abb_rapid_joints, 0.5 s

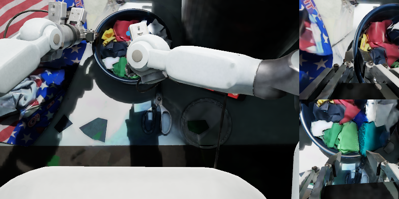R joints -1 73 -70 77 123 -25 54, 490 14 130, 25 7 -97, 25 -97 0, 54. L joints 12 -57 54 -53 -91 25 -2, 628 166 89, 44 -33 -84, -21 -94 26, 11. Camera 87 -10 1174, 29 0 -96, 1 -100 0
T_ROB_R: MoveAbsJ [-1.4,73.1,-70.4,76.9,122.8,-25.4,54.1], vmax, fine, tool0;
T_ROB_R: g_MoveTo 54.3;
T_ROB_L: MoveAbsJ [12.5,-57.0,54.5,-53.5,-90.6,24.6,-2.0], vmax, fine, tool0;
T_ROB_L: g_MoveTo 11.2;

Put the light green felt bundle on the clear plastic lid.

T_ROB_R: MoveAbsJ [-0.8,76.2,-70.5,72.7,123.1,-26.4,53.3], vmax, fine, tool0;
T_ROB_R: g_MoveTo 53.1;
T_ROB_L: MoveAbsJ [12.2,-56.9,55.1,-53.5,-91.1,24.4,-2.0], vmax, fine, tool0;
T_ROB_L: g_MoveTo 0.0;
